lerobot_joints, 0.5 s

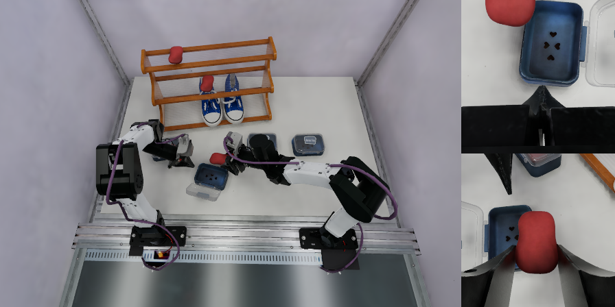R joints 49 94 45 25 -18 -9, 259 66 113, 34 86 -37, 93 -36 1, 50. L joints 3 99 59 -64 56 106, 257 196 67, -10 -84 -54, -99 11 1, 0. Camera -163 29 960, 47 2 -88, 2 -100 -1
{"right_j1.pos": 48.7, "right_j2.pos": 93.8, "right_j3.pos": 45.4, "right_j4.pos": 25.3, "right_j5.pos": -17.9, "right_j6.pos": -8.7, "right_grip.pos": 53, "left_j1.pos": 2.6, "left_j2.pos": 99.1, "left_j3.pos": 59.2, "left_j4.pos": -64.0, "left_j5.pos": 55.8, "left_j6.pos": 106.3, "left_grip.pos": 0}

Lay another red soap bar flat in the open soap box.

{"right_j1.pos": 52.0, "right_j2.pos": 96.0, "right_j3.pos": 41.9, "right_j4.pos": 32.1, "right_j5.pos": -19.4, "right_j6.pos": -9.2, "right_grip.pos": 30, "left_j1.pos": 2.6, "left_j2.pos": 99.1, "left_j3.pos": 59.2, "left_j4.pos": -64.0, "left_j5.pos": 55.8, "left_j6.pos": 106.3, "left_grip.pos": 0}
